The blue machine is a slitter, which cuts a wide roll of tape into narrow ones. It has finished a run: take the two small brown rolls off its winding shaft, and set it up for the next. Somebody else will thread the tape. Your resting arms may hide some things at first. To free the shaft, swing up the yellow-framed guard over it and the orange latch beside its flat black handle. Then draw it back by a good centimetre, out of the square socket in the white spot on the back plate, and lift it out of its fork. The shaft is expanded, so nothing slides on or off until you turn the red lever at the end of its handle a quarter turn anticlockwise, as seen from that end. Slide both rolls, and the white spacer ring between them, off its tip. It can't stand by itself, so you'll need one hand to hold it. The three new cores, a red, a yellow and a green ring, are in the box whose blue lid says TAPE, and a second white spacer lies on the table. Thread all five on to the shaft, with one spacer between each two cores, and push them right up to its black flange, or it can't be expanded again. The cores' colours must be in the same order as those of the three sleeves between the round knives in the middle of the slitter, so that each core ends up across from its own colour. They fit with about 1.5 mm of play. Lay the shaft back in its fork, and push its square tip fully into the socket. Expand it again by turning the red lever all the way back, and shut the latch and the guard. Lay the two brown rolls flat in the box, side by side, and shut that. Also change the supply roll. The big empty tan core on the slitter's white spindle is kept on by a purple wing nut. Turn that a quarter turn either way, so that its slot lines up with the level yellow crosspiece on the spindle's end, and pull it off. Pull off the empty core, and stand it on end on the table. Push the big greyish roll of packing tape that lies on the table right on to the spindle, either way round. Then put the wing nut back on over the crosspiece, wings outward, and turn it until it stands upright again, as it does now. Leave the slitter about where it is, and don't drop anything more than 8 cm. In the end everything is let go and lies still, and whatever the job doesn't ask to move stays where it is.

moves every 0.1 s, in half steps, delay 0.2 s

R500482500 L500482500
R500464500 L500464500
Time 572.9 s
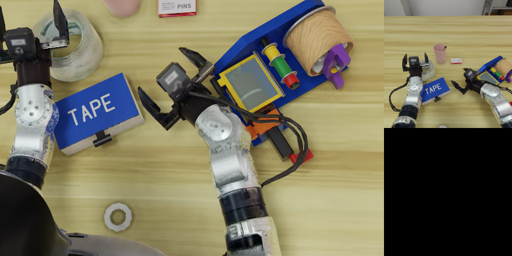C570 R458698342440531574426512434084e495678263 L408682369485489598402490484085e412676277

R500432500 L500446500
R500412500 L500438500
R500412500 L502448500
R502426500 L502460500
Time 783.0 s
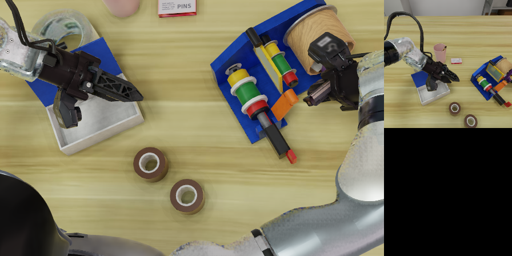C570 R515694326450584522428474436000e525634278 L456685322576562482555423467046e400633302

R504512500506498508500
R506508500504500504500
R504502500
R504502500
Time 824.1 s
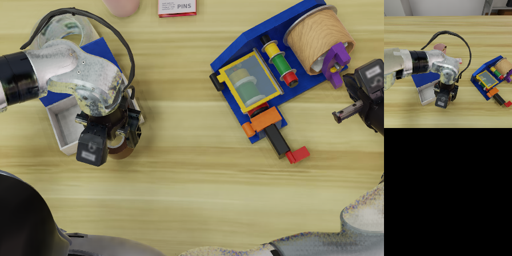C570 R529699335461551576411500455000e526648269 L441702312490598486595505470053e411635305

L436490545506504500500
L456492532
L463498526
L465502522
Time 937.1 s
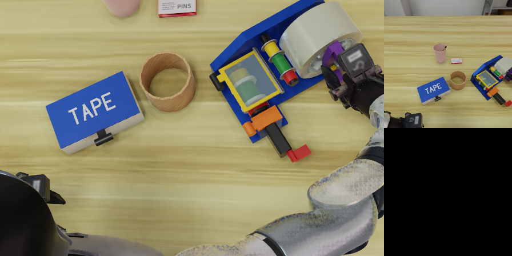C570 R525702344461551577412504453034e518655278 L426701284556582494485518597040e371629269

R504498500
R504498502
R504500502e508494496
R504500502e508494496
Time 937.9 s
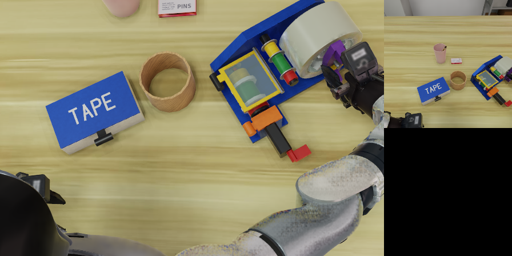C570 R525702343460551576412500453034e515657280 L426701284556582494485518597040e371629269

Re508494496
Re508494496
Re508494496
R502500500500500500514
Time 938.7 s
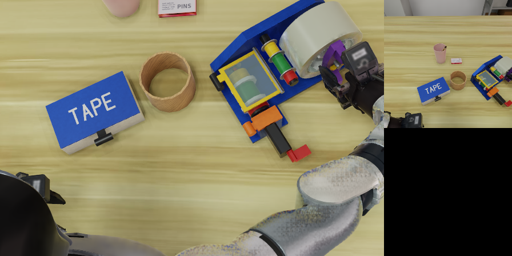C570 R525702344460550577411500454043e516657280 L426701284556582494485518597040e371629269

R500500498
R500498496
R502498494e529484476
R503494488e538476468
R505490486e542472464
R499482486
R495486486
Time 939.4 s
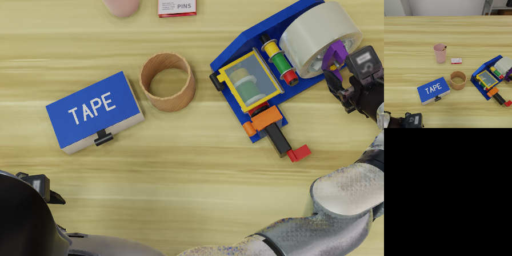C570 R527702342461552576411501454043e518656277 L426701284556582494485518597040e371629269

R499488484
R501490486
R501490488
R503490490
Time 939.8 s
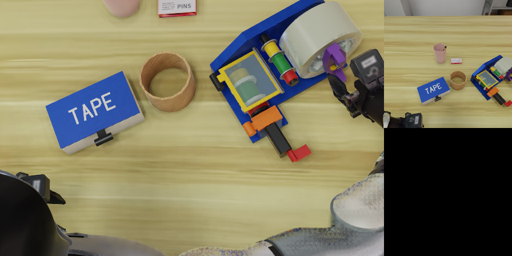C570 R528700339460551576412500453043e523652272 L426701284556582494485518597040e371629269

R504490492
R506492492
R507492490
R509494489
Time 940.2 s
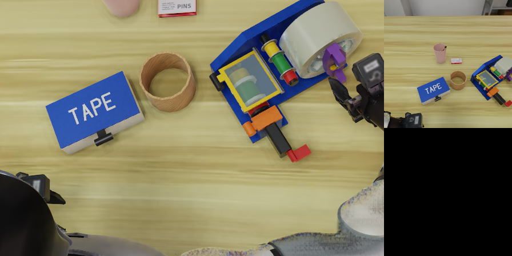C570 R528699337460552576412500453043e525650270 L426701284556582494485518597040e371629269

R509496489502502500500
R511496489
R511498487502504502500
R513498489502506502500
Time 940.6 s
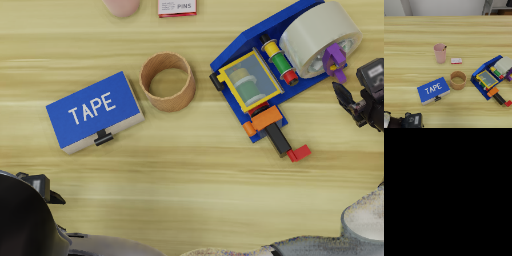C570 R530699335460552576412500453043e526650268 L426701284556582494485518597040e371629269

R510496493
R506494498
R504494500
R504494500
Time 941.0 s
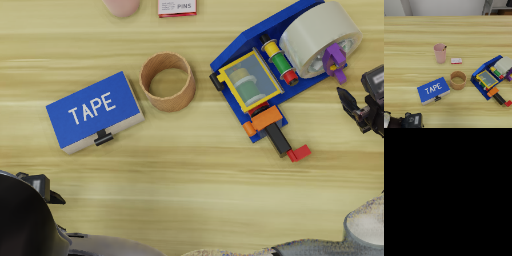C570 R531699333461552576411500455043e526650267 L426701284556582494485518597040e371629269

R504494500
R504494500
R502496500
hold
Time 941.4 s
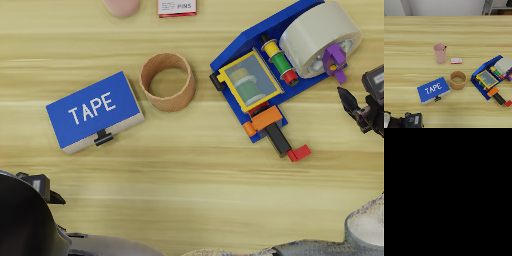C570 R531699333462552577411500455043e526649267 L426701284556582494485518597040e371629269

hold
hold
hold
R500484494500498502500
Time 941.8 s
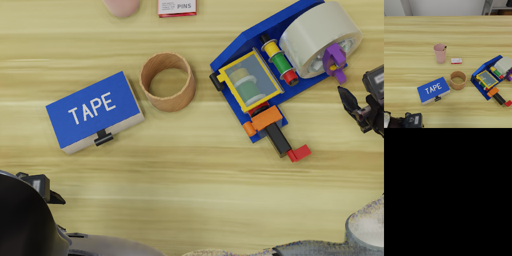C570 R531698333462551577410500456043e527649267 L426701284556582494485518597040e371629269

R497470490502494502500
R490458499504494504500
R482454509504494506500
R483464517504496506500
R487474523
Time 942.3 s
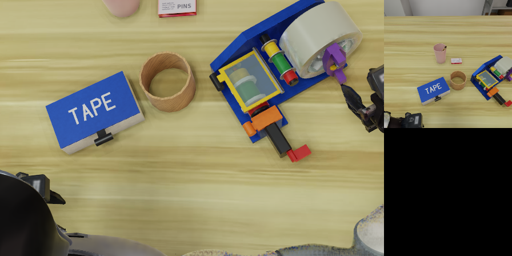C570 R531692332459549577412500453043e528645265 L426701284556582494485518597040e371629269

R491488520
R493496516502502502500
R495504512
R493504512
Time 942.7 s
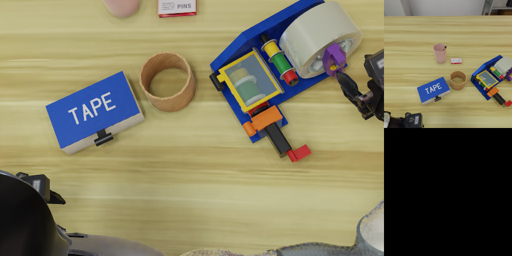C570 R530688335458547578412500453043e529643265 L426701284556582494485518597040e371629269

R491506514
R493508514
R497506510
R496508508
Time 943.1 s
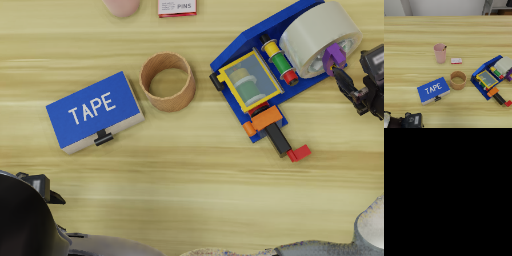C570 R528689338459546579411499454043e528644266 L426701284556582494485518597040e371629269

R495508510
R491510514
R495508510
R498504504
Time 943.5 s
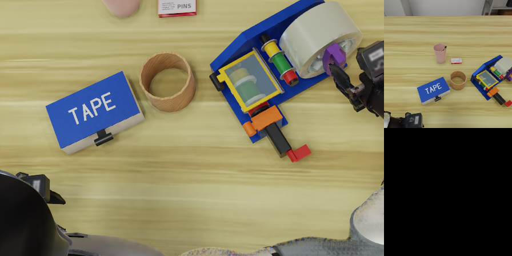C570 R528690339459546579411500454043e527645268 L426701284556582494485518597040e371629269

hold
hold
hold
hold
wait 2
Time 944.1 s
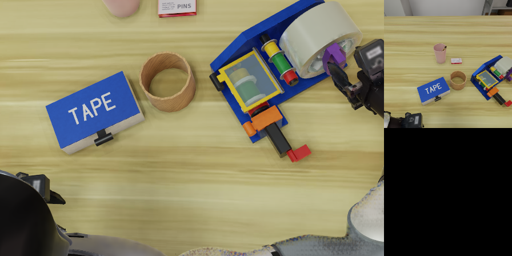C570 R527691340459546578411500454043e527646269 L426701284556582494485518597040e371629269

hold
R500502502500500500495
R498502500500500500495
R500500500500500500492
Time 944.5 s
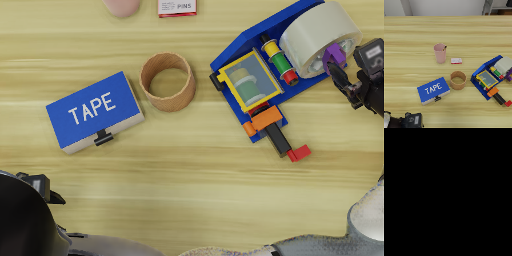C570 R527691340459547578411500454041e527646269 L426701284556582494485518597040e371629269

R498500500500498500492
R500500500500500500492
R500500500500500500492
R500500500500500500492
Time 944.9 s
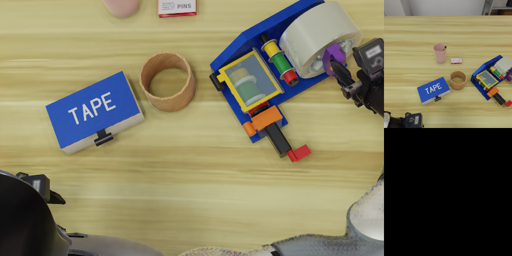C570 R527691340459547578411500454031e527646269 L426701284556582494485518597040e371629269

R500500500500500500492
R500500500500500500492
R500500500500500500492
R500500500500500500495
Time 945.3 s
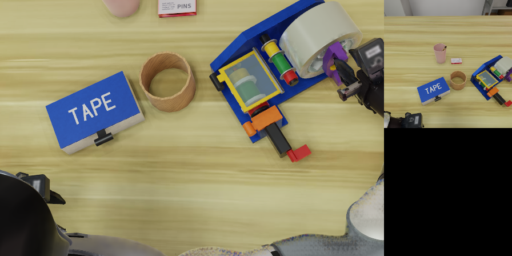C570 R527691340459547578411500453019e527646269 L426701284556582494485518597040e371629269

hold
hold
hold
hold
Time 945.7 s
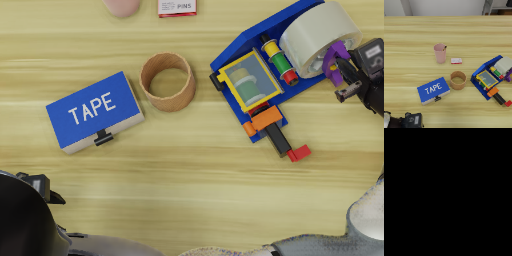C570 R527691340459547578411500453013e527646269 L426701284556582494485518597040e371629269

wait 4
R500500500500500500513
R500500500500500500513
R500500500500500500507
hold
hold
